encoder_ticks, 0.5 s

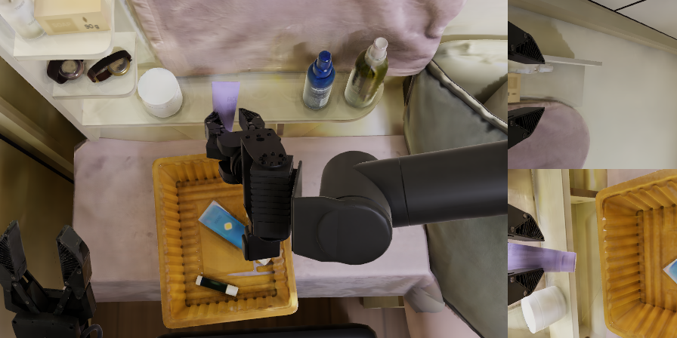R joints -77 -32 107 -119 65 13 68, 447 48 162, 64 23 -73, -15 97 17, 33. L joints 32 33 -13 -99 -18 -77 46, 255 244 345, 68 -8 72, -12 -99 0, 55. Camera 165 -4 950, 25 1 -97, -2 -100 -2
1168,1687,3261,699,2791,2190,2822,33,2414,2420,1905,922,1843,1175,2566,55

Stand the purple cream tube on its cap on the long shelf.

1196,1606,3344,702,3136,2196,2707,7,2414,2420,1905,922,1843,1175,2566,54
